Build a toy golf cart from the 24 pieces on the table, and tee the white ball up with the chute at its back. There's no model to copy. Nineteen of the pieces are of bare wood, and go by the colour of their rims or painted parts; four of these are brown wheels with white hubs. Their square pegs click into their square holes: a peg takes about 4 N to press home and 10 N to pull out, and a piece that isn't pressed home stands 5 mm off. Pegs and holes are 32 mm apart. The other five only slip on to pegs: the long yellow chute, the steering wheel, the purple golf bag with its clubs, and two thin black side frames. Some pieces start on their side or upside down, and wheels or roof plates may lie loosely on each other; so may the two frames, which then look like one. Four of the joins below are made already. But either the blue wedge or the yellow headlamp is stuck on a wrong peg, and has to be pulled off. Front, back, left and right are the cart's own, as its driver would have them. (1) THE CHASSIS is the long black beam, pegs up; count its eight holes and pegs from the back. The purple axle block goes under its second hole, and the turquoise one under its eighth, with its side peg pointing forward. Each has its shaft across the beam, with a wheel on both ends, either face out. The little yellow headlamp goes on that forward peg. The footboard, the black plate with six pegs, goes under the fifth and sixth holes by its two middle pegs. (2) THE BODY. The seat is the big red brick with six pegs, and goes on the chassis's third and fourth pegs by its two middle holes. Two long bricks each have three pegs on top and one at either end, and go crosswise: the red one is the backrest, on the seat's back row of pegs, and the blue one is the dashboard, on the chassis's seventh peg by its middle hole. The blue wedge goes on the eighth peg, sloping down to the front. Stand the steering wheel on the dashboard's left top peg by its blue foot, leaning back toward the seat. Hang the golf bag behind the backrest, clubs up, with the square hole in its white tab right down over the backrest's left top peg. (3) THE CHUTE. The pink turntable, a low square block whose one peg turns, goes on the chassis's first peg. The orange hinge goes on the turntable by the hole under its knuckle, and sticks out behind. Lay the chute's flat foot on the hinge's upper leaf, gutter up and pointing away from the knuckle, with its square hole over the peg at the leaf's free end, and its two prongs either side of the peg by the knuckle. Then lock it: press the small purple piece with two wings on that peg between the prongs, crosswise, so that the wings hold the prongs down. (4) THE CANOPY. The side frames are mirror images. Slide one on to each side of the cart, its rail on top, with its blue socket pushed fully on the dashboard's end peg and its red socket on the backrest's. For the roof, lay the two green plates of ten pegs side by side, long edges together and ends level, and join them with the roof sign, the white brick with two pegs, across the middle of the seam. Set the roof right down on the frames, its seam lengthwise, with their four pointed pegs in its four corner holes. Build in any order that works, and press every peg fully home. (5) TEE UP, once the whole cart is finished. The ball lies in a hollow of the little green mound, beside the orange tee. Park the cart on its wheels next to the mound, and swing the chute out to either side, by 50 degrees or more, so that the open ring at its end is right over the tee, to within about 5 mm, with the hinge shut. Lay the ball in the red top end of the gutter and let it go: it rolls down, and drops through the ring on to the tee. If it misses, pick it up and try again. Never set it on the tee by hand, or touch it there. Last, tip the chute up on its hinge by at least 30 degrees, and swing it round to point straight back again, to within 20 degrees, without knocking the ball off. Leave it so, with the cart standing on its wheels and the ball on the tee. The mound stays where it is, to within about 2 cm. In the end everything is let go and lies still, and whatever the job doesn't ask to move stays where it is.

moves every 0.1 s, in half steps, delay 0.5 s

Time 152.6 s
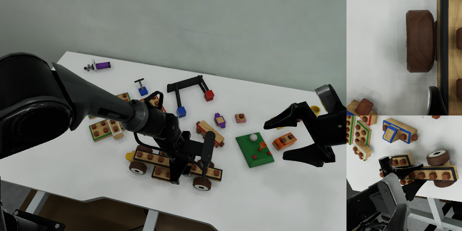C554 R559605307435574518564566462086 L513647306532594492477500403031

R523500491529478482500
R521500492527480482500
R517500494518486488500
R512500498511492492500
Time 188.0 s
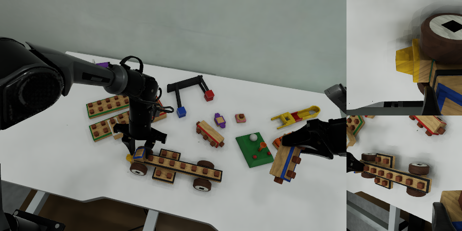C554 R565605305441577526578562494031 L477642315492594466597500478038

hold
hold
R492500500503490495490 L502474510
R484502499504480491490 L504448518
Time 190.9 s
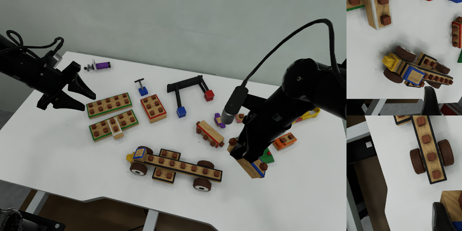C554 R534608303471596496538515591031 L447605334563577507572439534038

R454510516521452483490
R454510516521450483490
R452510516519450484490
R450510514520450486490
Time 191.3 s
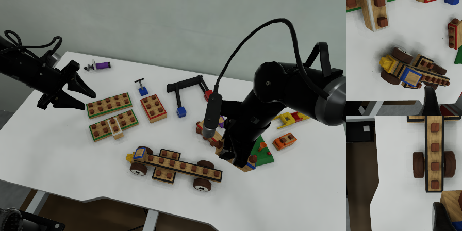C554 R528609303478598497517507598031 L447605334564577507571438534038

R450510514520450486490
R448512515522450485490
R448512515522450485490
R446512515522450485490
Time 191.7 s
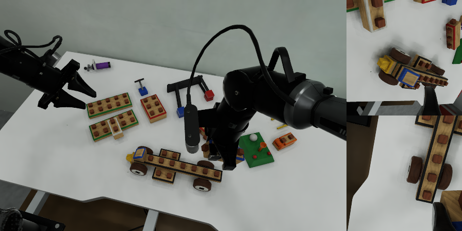C554 R520611303488599501487498599031 L447605335564576508570437534038

R444512516522448485490
R442512516522448487490
R442514514520448488490
R442514514520450486490
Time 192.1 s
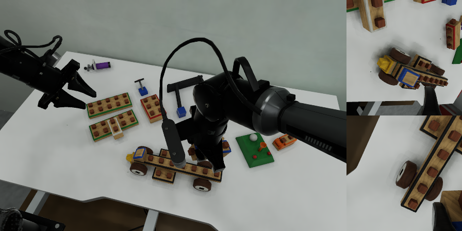C554 R514613303494600505465493593031 L447605335564576508570437534038

R440516514520450486490
R439518512522450485490
R437520513522448485490
R435522513520448486490
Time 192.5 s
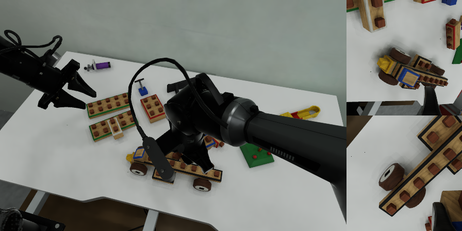C554 R505616303500599514438489578031 L447605335564576508570437534038

R435524511520448486490
R435534511519448484490
R435540511517450482490
R451528510514464487490
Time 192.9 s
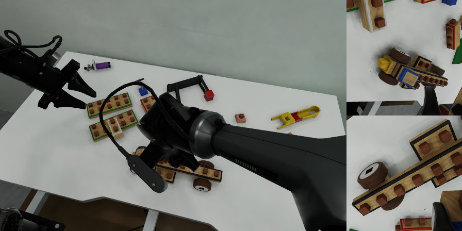C554 R497620304504598522419490558031 L447605335564576508570437534038

R465530509509476494490
R475532507507484496490
R477536507506488499490
R479532506506488499490
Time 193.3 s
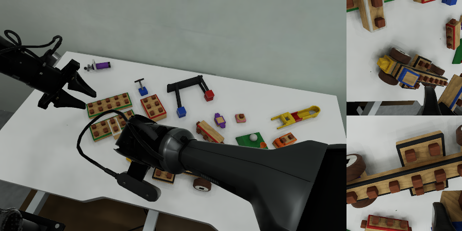C554 R489626304507595529407496536031 L447604334564576507570437534038

R479526506504490499490
R481520506504492499490
R480518504504492501490
R480516504504492501490
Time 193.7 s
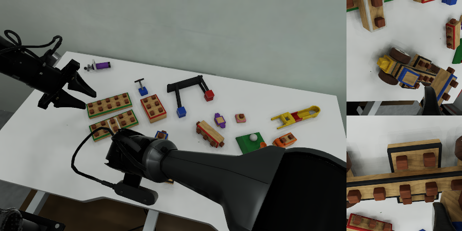C554 R487631305508595531404499530031 L447604334564576507570437534038

R479516506506492501490
R481516506504492501490
R481510506504492501490
R482504504505494503490
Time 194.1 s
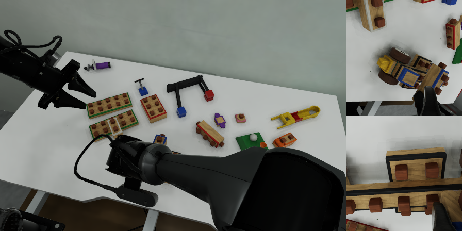C554 R487635305510595531404501528031 L447604334564576507570437534038

R483500506505494503490
R483500506505494503490
R484500503504494501490
R484500503504494501490
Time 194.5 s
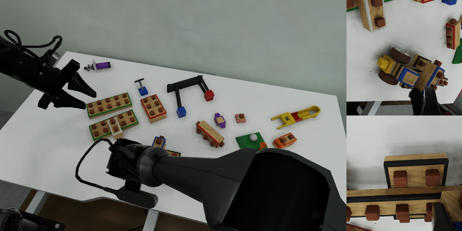C554 R487638305510595531404501527031 L447604334564576507570437534038

R486500503504496501490
R491500504
R496500503
hold
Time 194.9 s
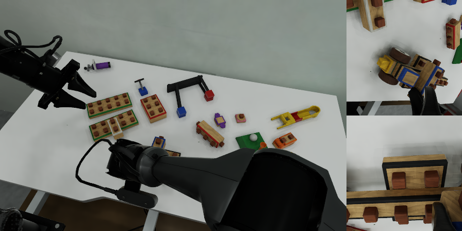C554 R486638305509594531403501526031 L447604334564576507570437534038

hold
hold
R496502499
R489504498
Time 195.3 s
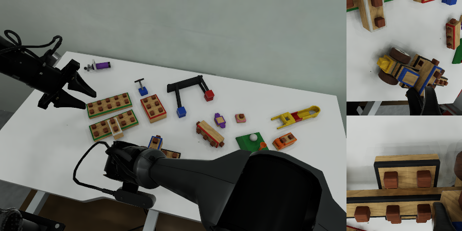C554 R484638305508594533403500524031 L447604334564576507570437534038

R489504498
R493504497
R498506498
R500504500
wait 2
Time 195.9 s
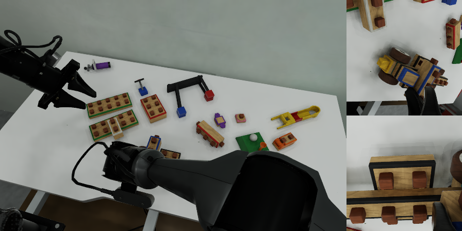C554 R483638305508594534403499524031 L447604334564576507570437534038

hold
R502504500
R502506502
R502510502
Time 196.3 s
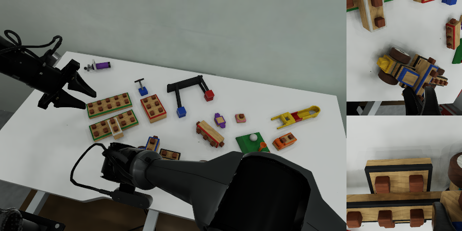C554 R483639305508594534403499524031 L447604334564576507570437534038

R505512503
R505508503
R504504501
R504502501
R504502501
R504502501
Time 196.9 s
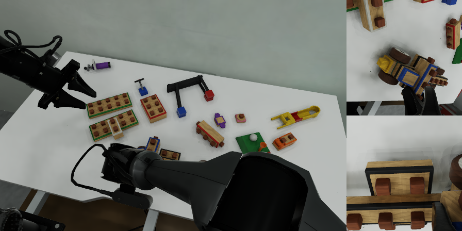C554 R483640305508594533403500524031 L447604334564576507570437534038

R504502501
R504502501
R504502501
hold
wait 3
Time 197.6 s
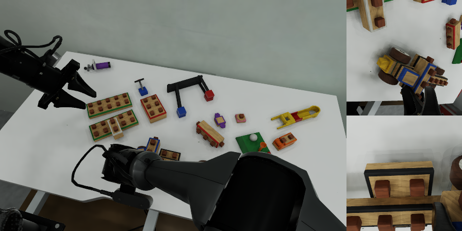C554 R483641305508594533403500524031 L447604334564576507570437534038

R507518494498500498490
R512536489493502497490
R510534490493502497490
R514538487493502493490
R519544482490504492490
R517540484491504494490
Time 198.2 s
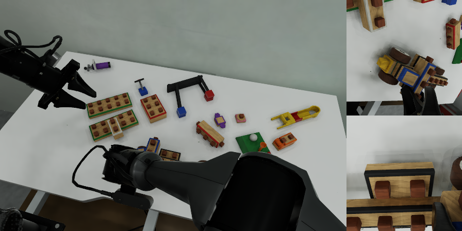C554 R483641305508594534403500523031 L447604334564576507570437534038

R517536484493504493490
R507512494497502496490
R498490502500500502490
R498492500
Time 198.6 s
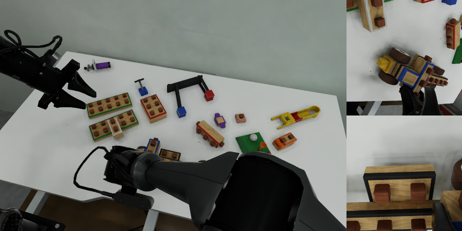C554 R483642305508594533403500523031 L447604334564576507570437534038

R498496500
R500496500
R500496500
R500496500
R500496500
R500496500
R500496500
R500496500
hold
R498496500
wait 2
R496498501502500500514
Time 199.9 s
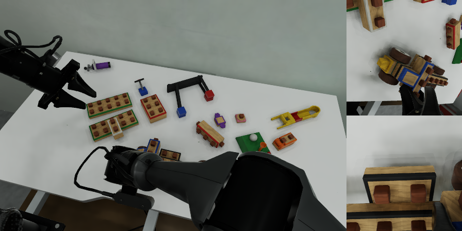C554 R483642305507594533403500523031 L447604334564576507570437534038

R496498501502500500511
R496498501500500502509
hold
hold
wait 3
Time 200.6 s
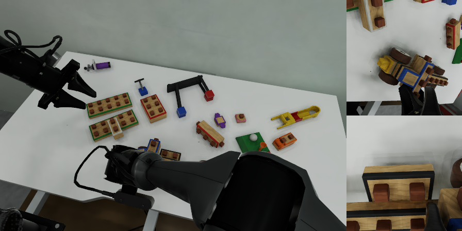C554 R483641305507594533403499523041 L447604334564576507570437534038

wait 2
R498474488500500498505
R498444478500500498505
R512428489501514504500
R524422499499526506500
R542446514500538508500
R553466522498544509500
R559482531498548511500
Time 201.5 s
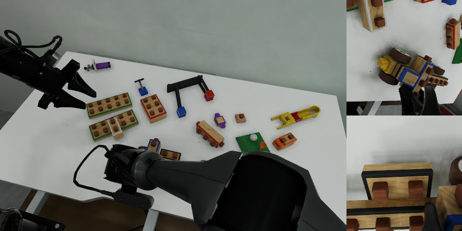C554 R483639305507594533403499524046 L448604334564576507570437534038

R563488530498550511500
R561492528498550511500
R559494527498550511500
R559494527498550511500
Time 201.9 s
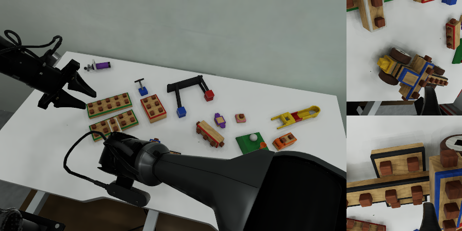C554 R486628307506594533410491542046 L448604334564576507570437534038

R559496527498550511500
R559498527496550511500
R559498527497550513500
R559498527498550513500
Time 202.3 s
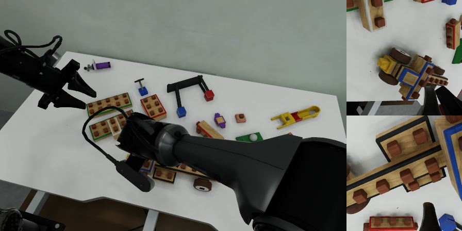C554 R495626313508595531425485565046 L448604334564576507570437534038

R559498527498550513500
R556500525498550513500
R556502525498548513500
R554502526498548513500
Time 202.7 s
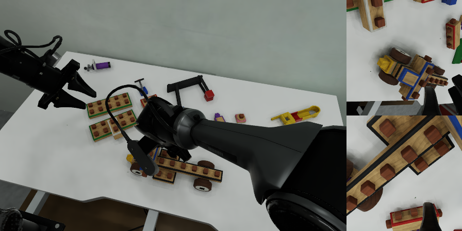C554 R502625318509595529444481581046 L448604334564576507570437534038

R553502528498548513500
R551502530499550515500
R550502533499550515500
R550504533499550515500
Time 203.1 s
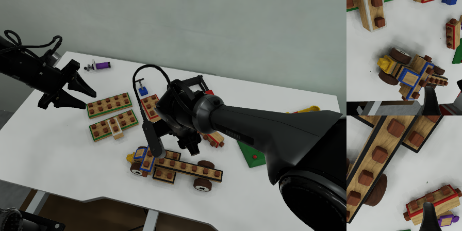C554 R511625323510596526470478593046 L448604334564576507570437534038

R549508531499548515500
R551512530498548513500
R549512531498550513500
R548512533499550515500
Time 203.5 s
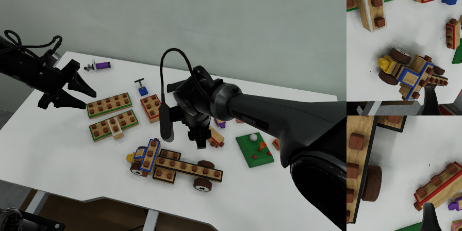C554 R520625329510597523501477597046 L448604334564576507570437534038

R549512531499550515500
R549514531499548515500
R549516531498548513500
R550516533499548515500
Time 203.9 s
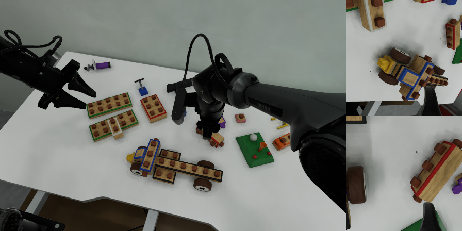C554 R528626334509597521526478594046 L448604334564576507570437534038

R550518533499550515500
R549518531499550515500
R549520531498550513500
R549522531498548513500
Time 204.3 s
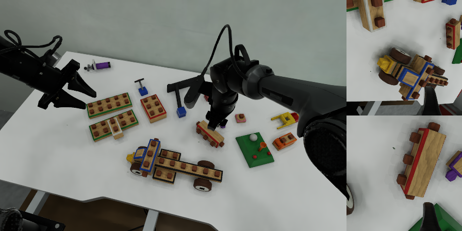C554 R536628340506598519555481581046 L448604334564576507570437534038

R549524529497548515500
R551528528497550515500
R551530528497550515500
R551536528497550515500
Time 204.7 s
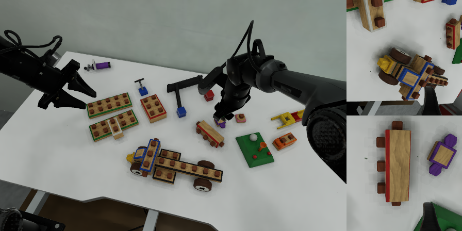C554 R544630346504598518576485563046 L448604334564576507570437534038

R546538525497546513500
R534530516498532509500
R522532510497522507500
R516532507499516504500
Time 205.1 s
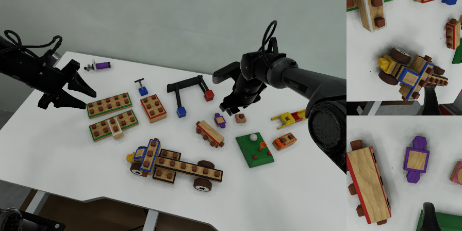C554 R551634351501598518590491543046 L448604334564576507570437534038

R512532510499514504500
R512530510501514504500
R512524508501512504500
R510520508501510504500
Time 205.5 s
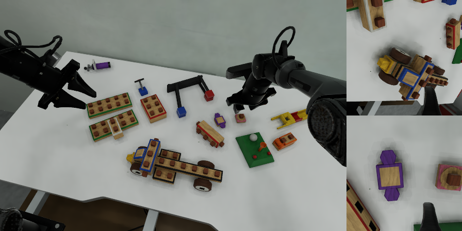C554 R558640354499599517597497523046 L448604334564576507570437534038

R510518508500508502500
R510518508500508502500
R509520506500508502500
R509514504502506502500
